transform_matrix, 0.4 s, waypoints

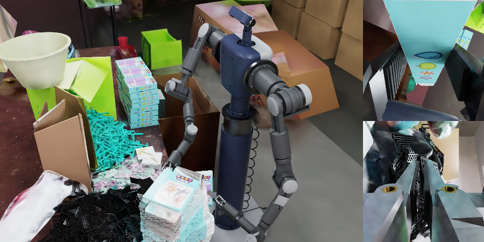R 535 254 110, 70 70 -8, 6 5 100, 4. L 245 216 -101, 36 -93 8, 34 21 92, 35. Camera 869 1473 1329, -28 -78 -56, -94 34 0
right matrix: -0.707 0.060 0.705 0.535 0.707 0.055 0.705 0.254 0.003 0.997 -0.081 0.110; gripper: 0.004
left matrix: 0.871 0.336 0.359 0.245 0.303 0.210 -0.930 0.216 -0.388 0.918 0.081 -0.101; gripper: 0.035

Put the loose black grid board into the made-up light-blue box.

right matrix: -0.701 0.069 0.710 0.533 0.713 0.052 0.699 0.252 0.011 0.996 -0.085 0.116; gripper: 0.000
left matrix: 0.869 0.338 0.361 0.247 0.303 0.212 -0.929 0.215 -0.391 0.917 0.082 -0.099; gripper: 0.032
